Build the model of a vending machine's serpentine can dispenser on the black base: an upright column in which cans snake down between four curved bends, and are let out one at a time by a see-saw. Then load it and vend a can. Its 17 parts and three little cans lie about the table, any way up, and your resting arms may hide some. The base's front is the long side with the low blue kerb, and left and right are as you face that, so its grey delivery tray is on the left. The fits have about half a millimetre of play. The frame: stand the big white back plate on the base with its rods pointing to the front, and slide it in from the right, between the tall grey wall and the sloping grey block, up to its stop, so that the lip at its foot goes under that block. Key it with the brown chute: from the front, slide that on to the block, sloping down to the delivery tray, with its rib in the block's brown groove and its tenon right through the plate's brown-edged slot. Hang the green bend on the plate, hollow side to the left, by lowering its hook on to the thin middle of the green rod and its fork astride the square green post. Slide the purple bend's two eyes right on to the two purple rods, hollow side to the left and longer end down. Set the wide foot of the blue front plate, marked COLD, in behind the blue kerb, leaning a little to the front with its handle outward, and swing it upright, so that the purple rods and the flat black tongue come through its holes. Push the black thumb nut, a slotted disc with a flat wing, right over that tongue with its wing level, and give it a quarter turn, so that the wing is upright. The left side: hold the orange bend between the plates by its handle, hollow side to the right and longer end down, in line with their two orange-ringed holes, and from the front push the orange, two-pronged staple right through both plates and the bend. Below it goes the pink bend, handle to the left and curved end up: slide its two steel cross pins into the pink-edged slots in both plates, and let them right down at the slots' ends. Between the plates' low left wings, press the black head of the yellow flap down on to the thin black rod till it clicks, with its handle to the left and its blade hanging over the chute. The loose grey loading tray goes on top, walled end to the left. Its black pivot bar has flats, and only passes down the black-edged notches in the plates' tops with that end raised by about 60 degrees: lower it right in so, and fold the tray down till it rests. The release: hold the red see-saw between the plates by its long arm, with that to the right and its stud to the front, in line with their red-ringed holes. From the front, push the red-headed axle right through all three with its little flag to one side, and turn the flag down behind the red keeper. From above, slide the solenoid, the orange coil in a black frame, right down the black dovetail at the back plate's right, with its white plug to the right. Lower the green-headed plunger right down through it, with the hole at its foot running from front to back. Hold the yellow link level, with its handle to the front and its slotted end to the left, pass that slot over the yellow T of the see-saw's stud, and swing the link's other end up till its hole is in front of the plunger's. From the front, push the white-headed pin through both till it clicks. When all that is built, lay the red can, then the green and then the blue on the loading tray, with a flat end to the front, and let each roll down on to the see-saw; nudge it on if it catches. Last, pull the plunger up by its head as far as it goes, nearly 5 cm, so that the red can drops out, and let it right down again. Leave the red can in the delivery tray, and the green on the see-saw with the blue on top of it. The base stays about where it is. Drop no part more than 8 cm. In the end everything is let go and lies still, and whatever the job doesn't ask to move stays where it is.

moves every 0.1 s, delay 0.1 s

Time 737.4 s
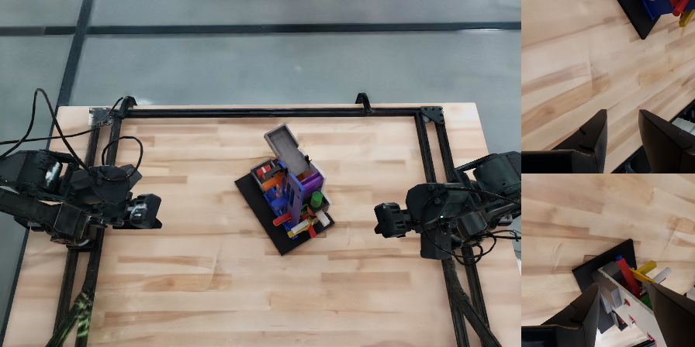C564 R555706318447585499417448478034 L446710319561579492576439478022

R504501495495498502500
R504501495496498502500
R504501496496499502500
R504501495496499501500
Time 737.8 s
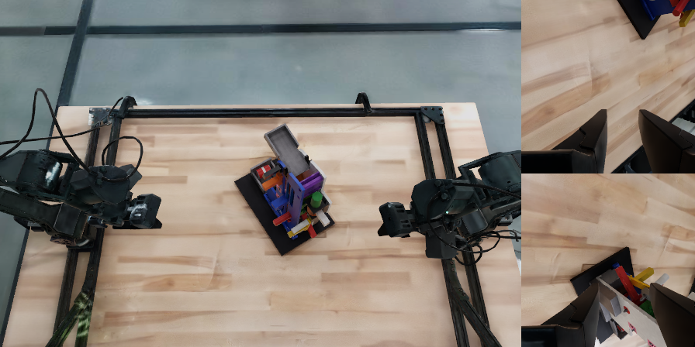C564 R557706317445583493419445480034 L446710319561579492576439478022

R503500496496499501500
R502500497497499501500
hold
hold
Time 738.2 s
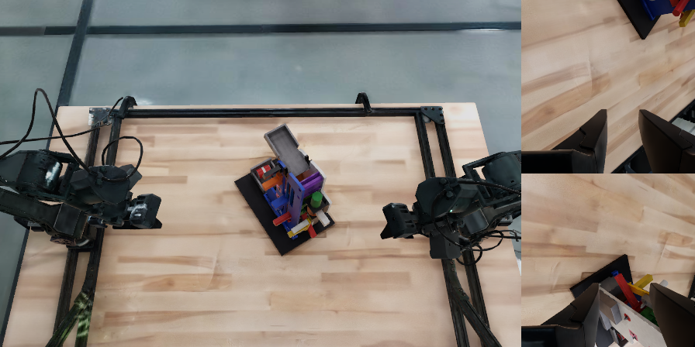C564 R558706315444582489420443481034 L446710319561579492576439478022

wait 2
L502499501501500501500
L508494504505502500500
L517487508512505499500
L525482512518507500500
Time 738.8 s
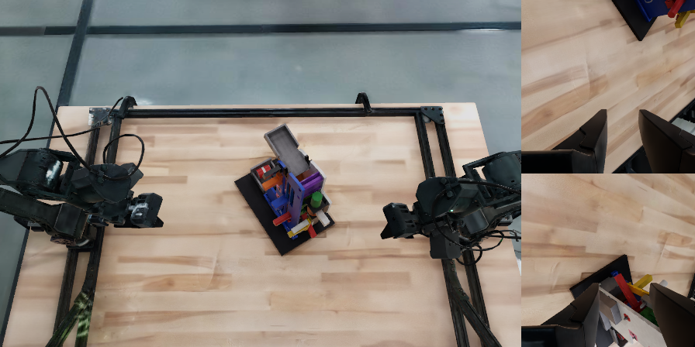C564 R558706315444582488420443481034 L447708320562578494575439474022

L532478515523509500500
L538477517527511501500
L544476518530512502500
L548477518531512505500
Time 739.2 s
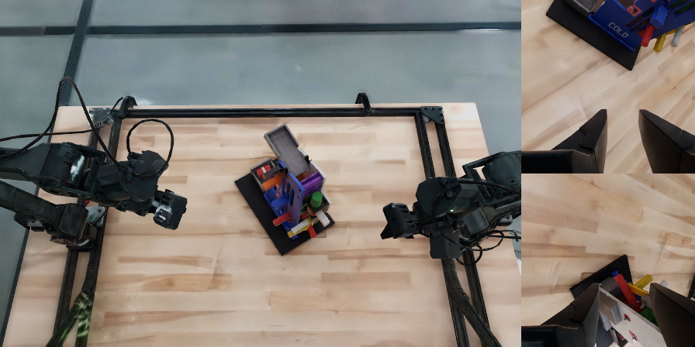C564 R558706315444582488420443481034 L461700326560579511570454446022

L549481518532512507500
L549484517531513508500
L548487516530512509500
L544491514528510510500
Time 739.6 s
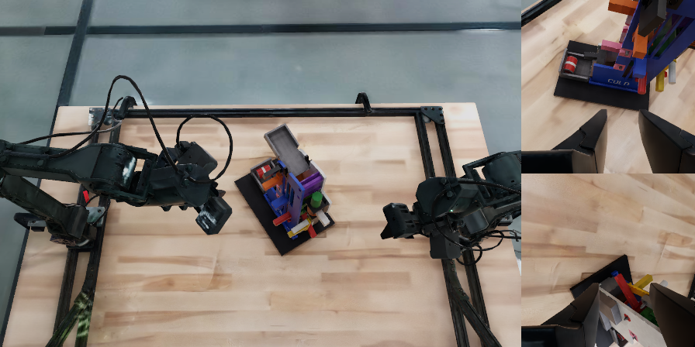C564 R558706315444582488420443481034 L481693334557575534560490421022

L538494512524509509500
L531497509520507508500
L523499506515505507500
L514499505509503505500
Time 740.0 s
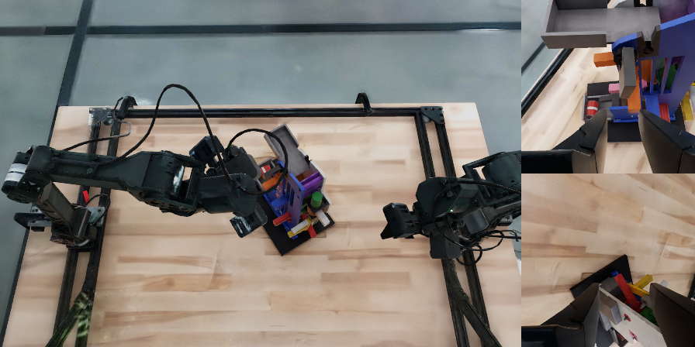C564 R558706315444582488420443481034 L495691339553569549549523416022

L506500502504501502500
hold
hold
hold
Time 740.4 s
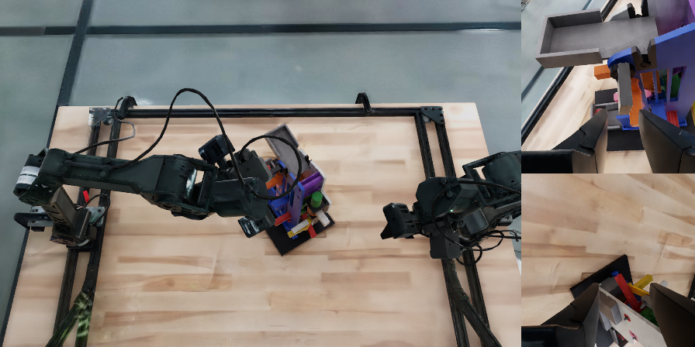C564 R558706315444582488420443481034 L497691340552568553547529417022

hold
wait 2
L502503502499501499512
L504506504499501499512
L505507505500501499507
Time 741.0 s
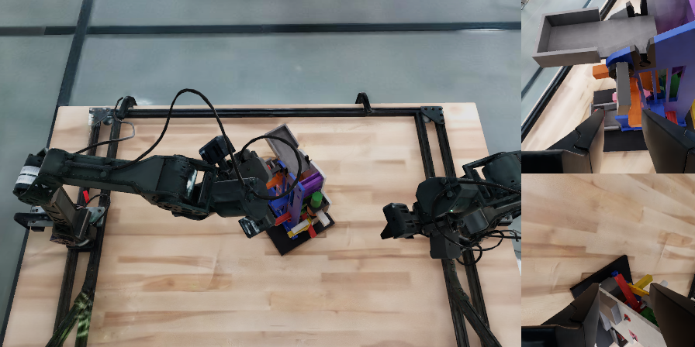C564 R558706315444582488420443481034 L498692341552568552547528416029

L505505504
L504505504500501499500
L504504503
L503505503
